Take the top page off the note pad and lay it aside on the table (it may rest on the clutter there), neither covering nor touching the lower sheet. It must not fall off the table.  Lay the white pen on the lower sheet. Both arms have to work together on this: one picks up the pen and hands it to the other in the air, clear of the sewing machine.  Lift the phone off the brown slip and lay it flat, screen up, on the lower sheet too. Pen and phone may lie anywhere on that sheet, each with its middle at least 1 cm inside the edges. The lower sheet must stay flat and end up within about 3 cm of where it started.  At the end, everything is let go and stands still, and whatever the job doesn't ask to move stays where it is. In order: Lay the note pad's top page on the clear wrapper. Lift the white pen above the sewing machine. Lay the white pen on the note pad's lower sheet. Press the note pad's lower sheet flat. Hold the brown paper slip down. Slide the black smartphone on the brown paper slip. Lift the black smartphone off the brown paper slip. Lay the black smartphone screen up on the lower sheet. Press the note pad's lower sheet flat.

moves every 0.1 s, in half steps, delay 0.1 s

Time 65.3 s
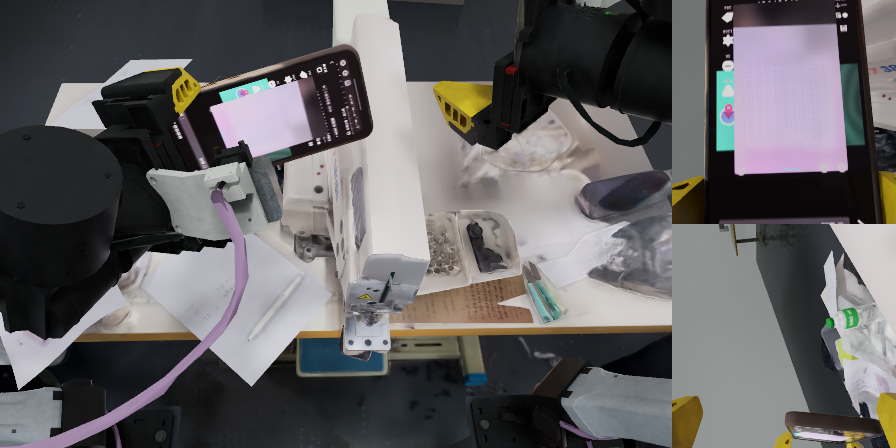C558 R526560336436533569517594471094 L473576320537527589527588462083

R555546477488488486500 L439548497475488479490
R559550479488490486500 L446558498474488484490
R560552474487490488500 L452568498471486484490
R550554470484486488500 L463570498470486480490
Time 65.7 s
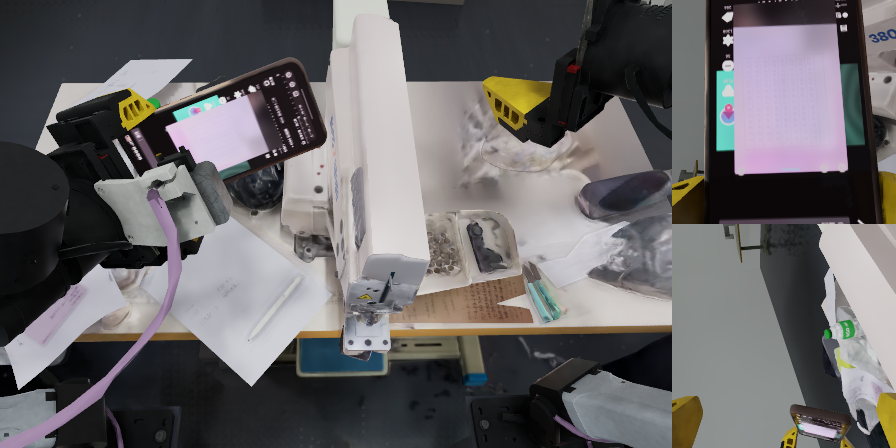C558 R537560334437532570518595473094 L465584319536535587533582453083

R545554473483486489500 L470572502470484480490
R524552478483486489500 L479578502468484481490
R498548476483482492500 L484578502470484480490
R488544478484484493500 L487578502470484480490
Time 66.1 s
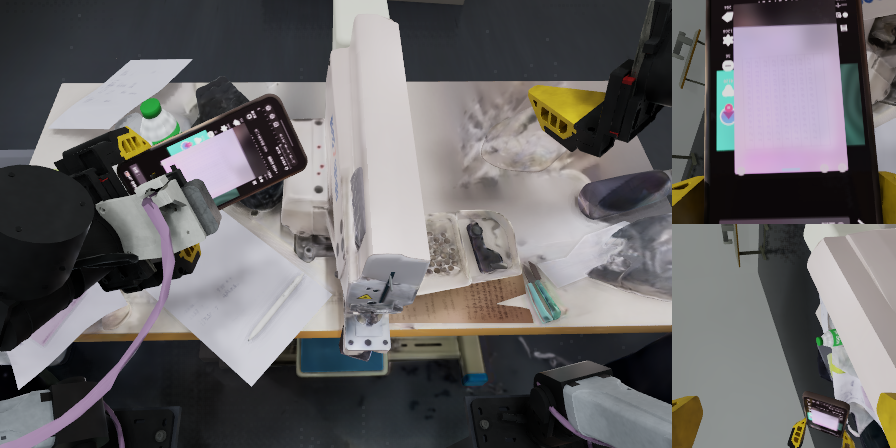C558 R544561334438534570520594472094 L462596319532546583539573444083

R491540483484488493500 L489580503470484480490
R495540487484492493500 L492578506471484478490
R497540489484494493500 L494578506471484478490
R497534492486496495500 L500546506481488479490
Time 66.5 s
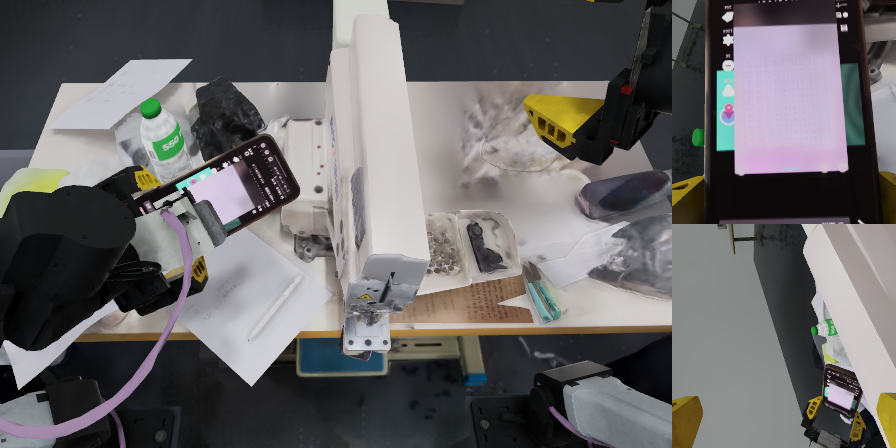C558 R543563332434535567522593472094 L460612319528559576546561436083

R498526496489498497500 L504540504484488476490
R500514500493500499500 L504544507484486474490
R500506500 L500564508480482475490
L500542508485486481490
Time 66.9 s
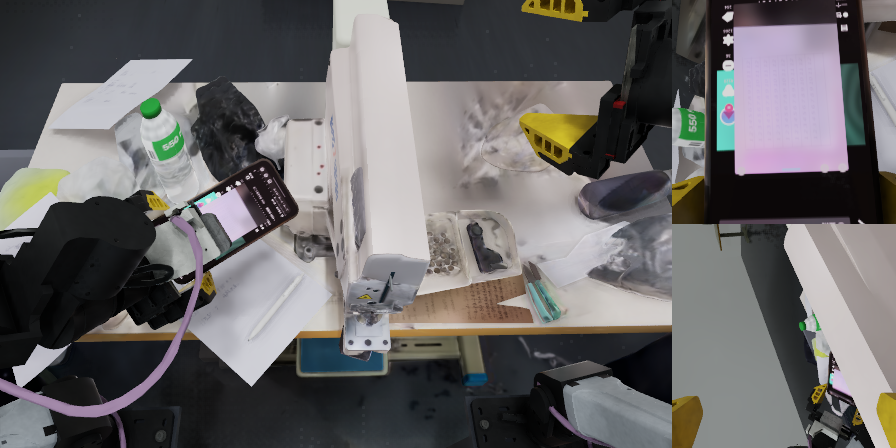C558 R543566331434540564524591467094 L459624319528566569552550431083

L503542508484488479490
L504542510485486475490
L500564511481482476490
L499574507478484476490
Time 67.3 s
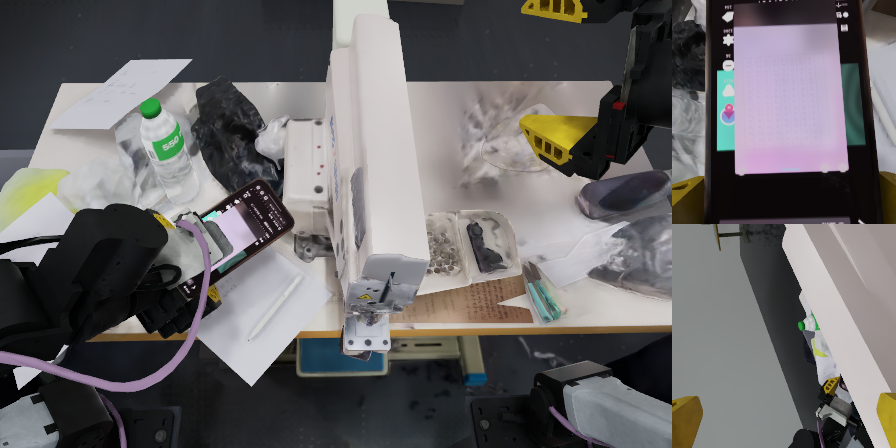C558 R543567331434540563524591467094 L458635319527573563559539429083

L500570508478484474490
L502566510480484472490
L504564510481484471490
L506566508481484471490
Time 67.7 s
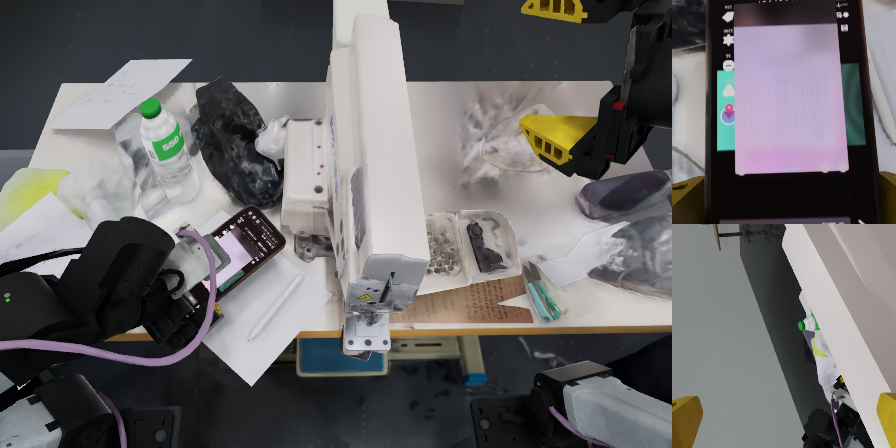C558 R543567331434540563524591467094 L456652318528581552568522430083

L504566510481484474490
L506566511482484475490
L507566513484486474490
L509548514490490476490
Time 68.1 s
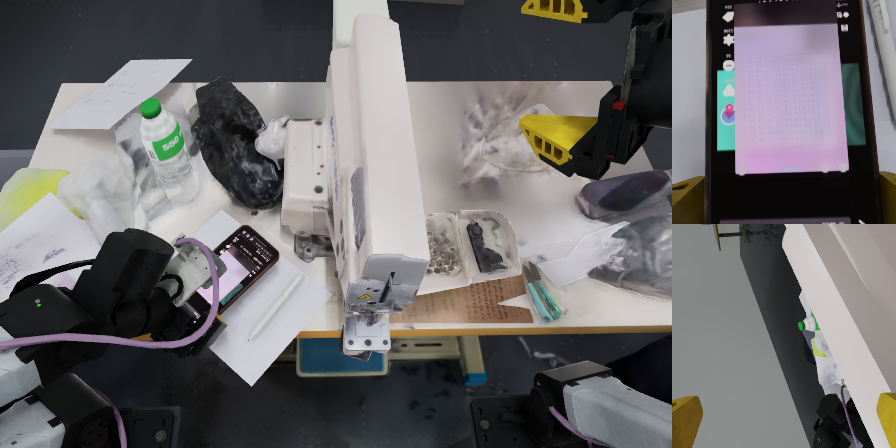C558 R543567331434540563524591467094 L454666317530585544575508435083

L510538515497494480490
L516530518504498484490
L519518521510498487490
L513512518508498488490
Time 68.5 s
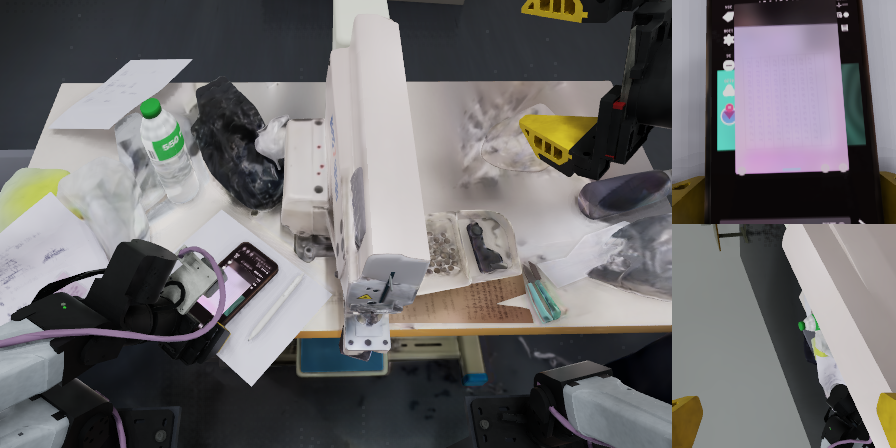C558 R543567331434540563524591467094 L454674317532586540577501436083

L507502513505498491490
L503498508503498494490
L500498506
L499498504
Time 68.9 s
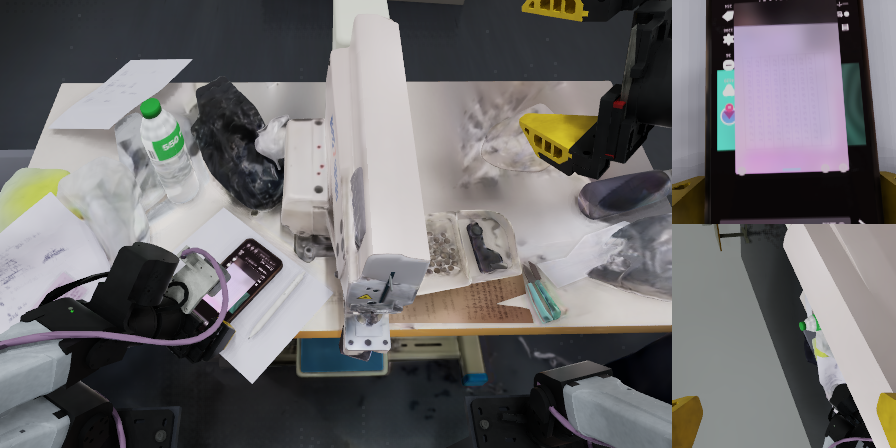C558 R543566331434540564524591467094 L455675318535584542577501436083

L499498504
L499498504500496497514
L499498504500496497513
L500500503501498499510
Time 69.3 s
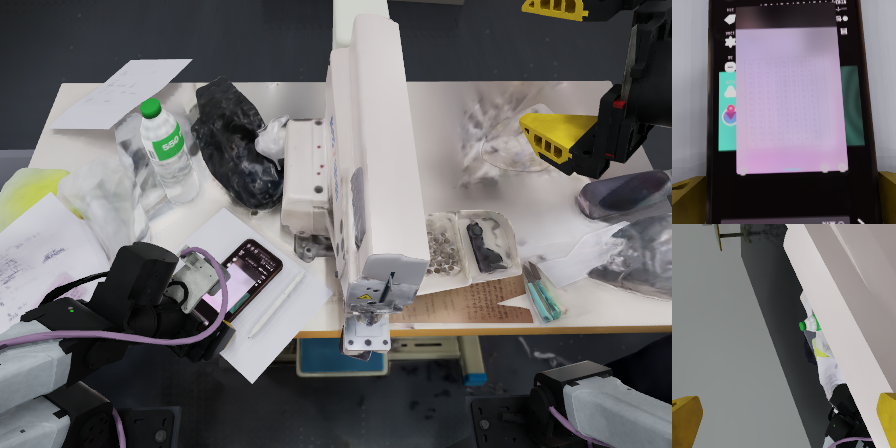C558 R543566331434540564524591467094 L455675319536582544577501436093

L496504496
L494508492
L494508492494500503500
L485488481494500503500
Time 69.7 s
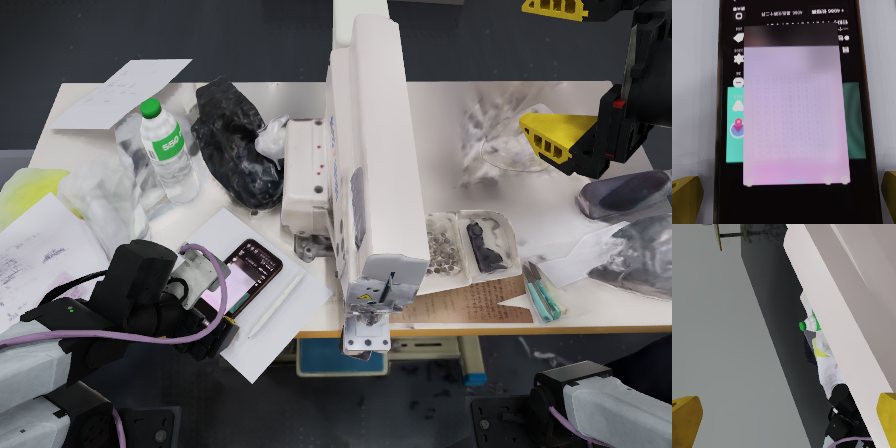C558 R543566331434540564524591467094 L456674320536582545577501437094

L477468469494500503500
L472446462
L472434462
L472428460493502504500
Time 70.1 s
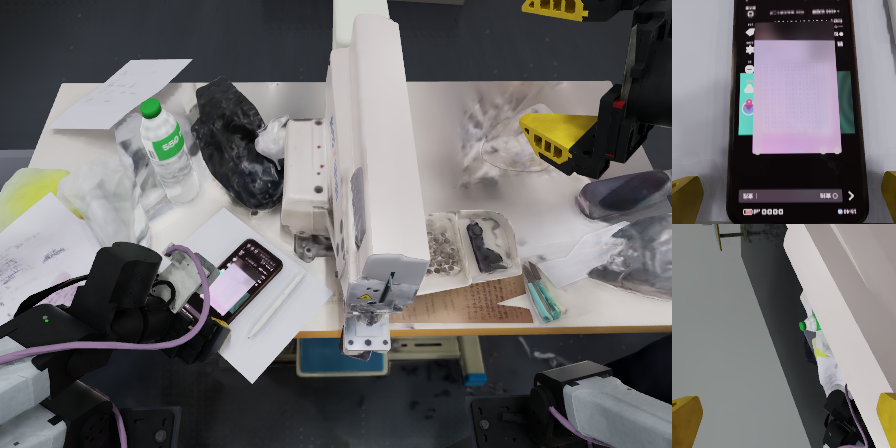C558 R543566331434540564524591467094 L453667317537580548579500438094

L474430458490504507500
L478442460489506509500
L481452465490506507500
L484462471493506507500
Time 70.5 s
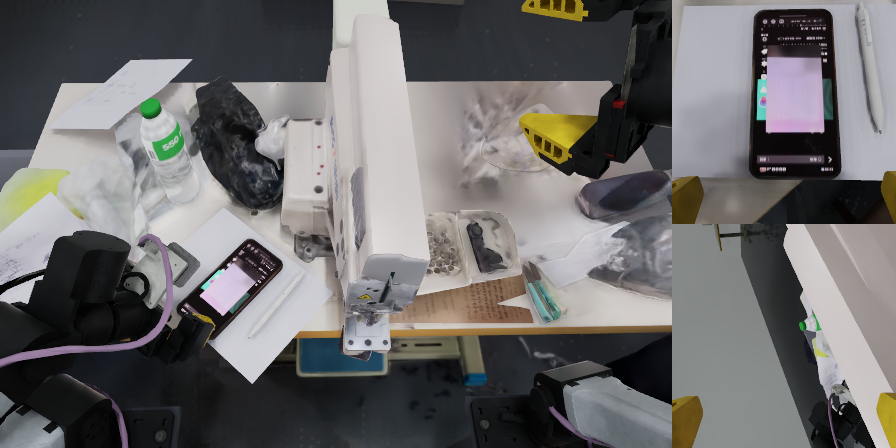C558 R543566331434540564524591467094 L450656314537580547579500439094

L487464476494504506500
L491466480496506504500
L493468485
L494472489
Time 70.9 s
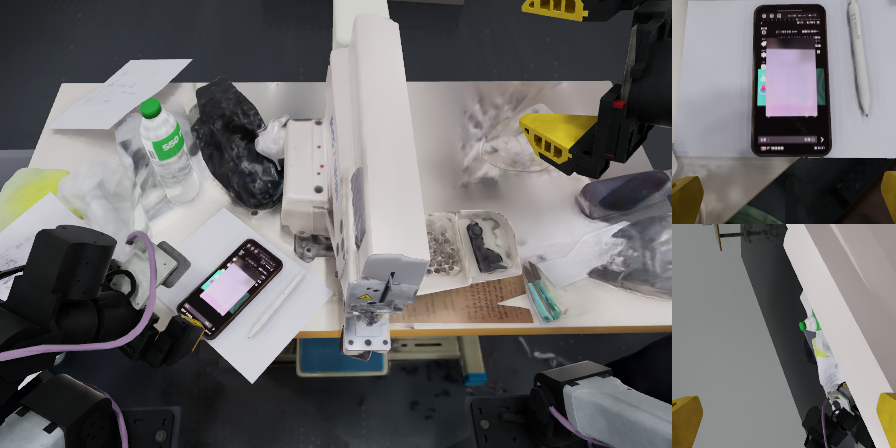C558 R543566331434540564524591467094 L448652311536582545579499439094

L496472490
L497470492
L497468492
L497474494
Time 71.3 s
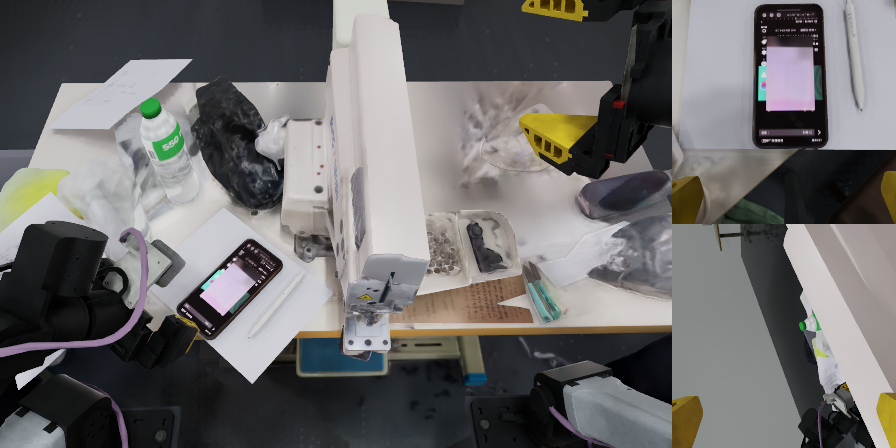C558 R543566331434540564524591467094 L447649310535583544579499438094

L498480496
L498486496
L500486497
L501484499
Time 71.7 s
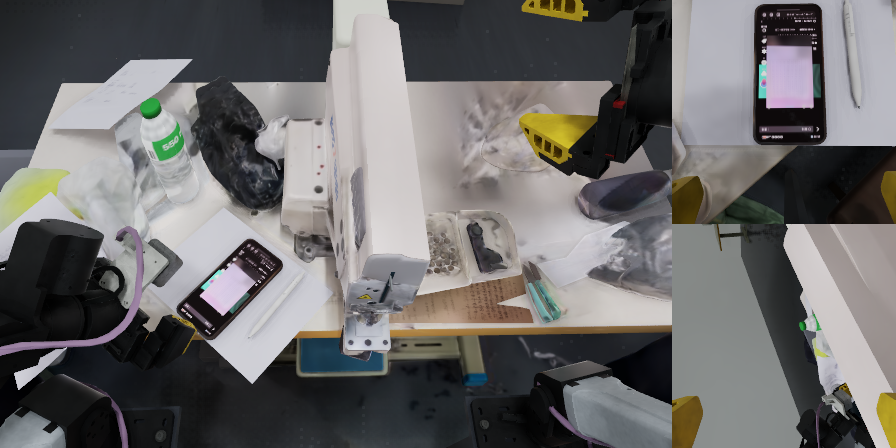C558 R543566331434540564524591467094 L447648309535583543579499438094

L501484499
L501486501
L500492500
hold
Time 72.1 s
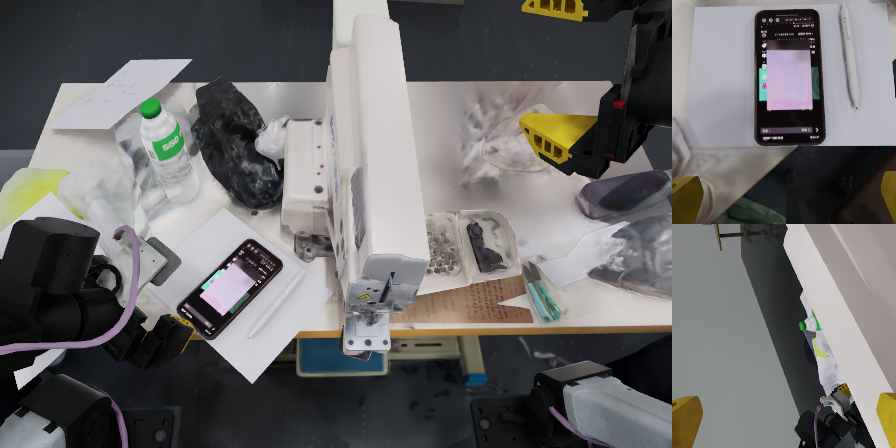C558 R543566331434540564524591467094 L447646309536582544578500437094

hold
hold
hold
hold
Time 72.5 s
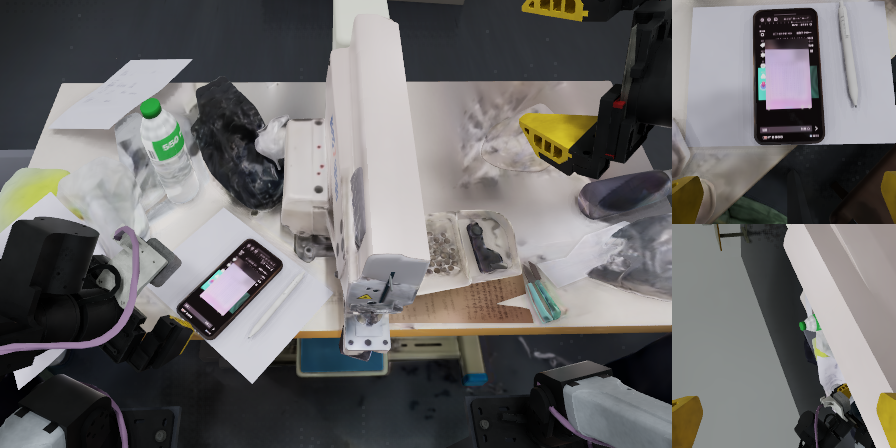C558 R543566331434540564524591467094 L447646309536583543577500437094

hold
hold
hold
hold
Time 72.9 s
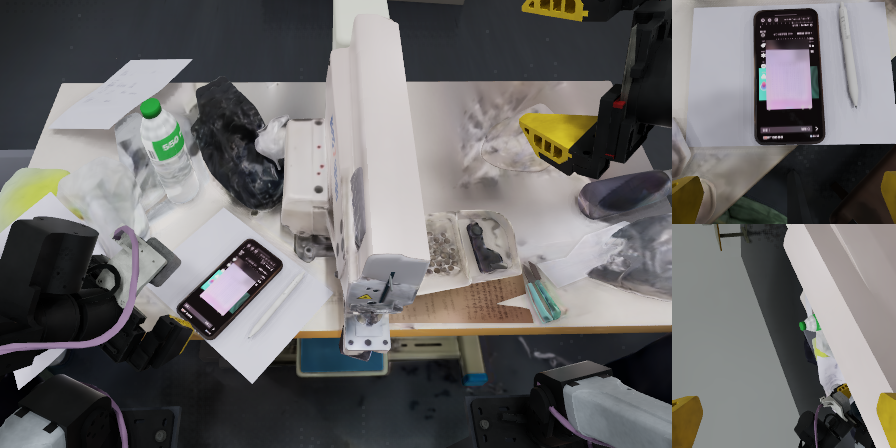C558 R543566331434540564524591467094 L447646309536583544577500437094

hold
hold
hold
hold
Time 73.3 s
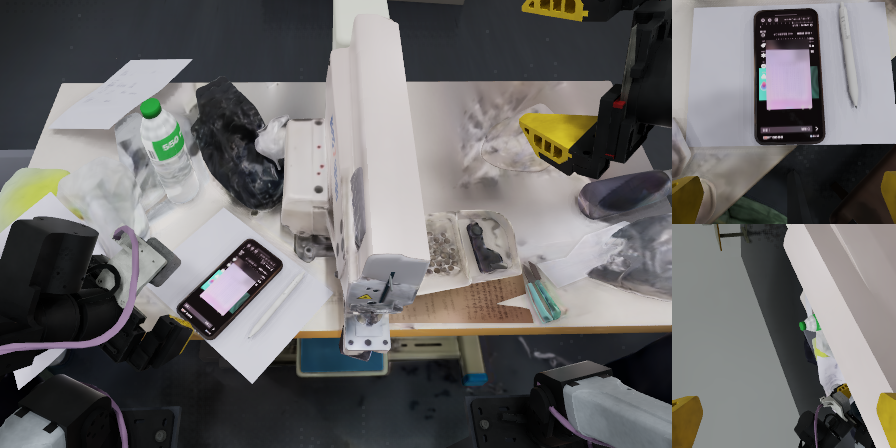C558 R543566331434540564524591467094 L447646309536583544577500437094

hold
hold
hold
hold
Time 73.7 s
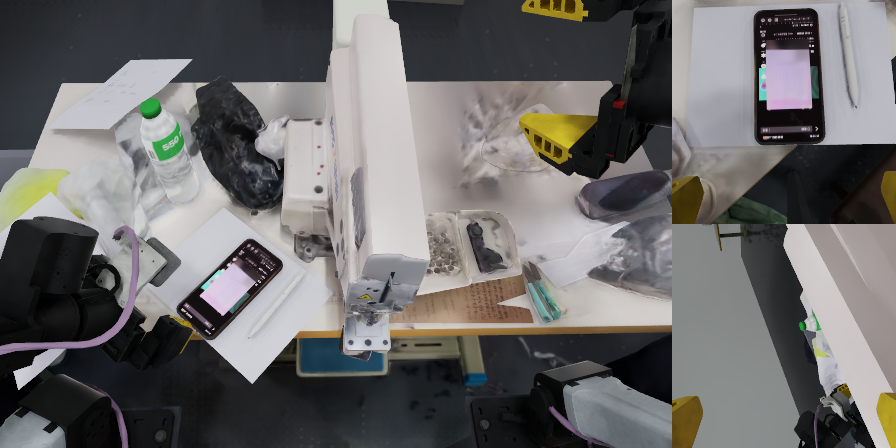C558 R543566331434540564524591467094 L447646309536583544577500437094

done
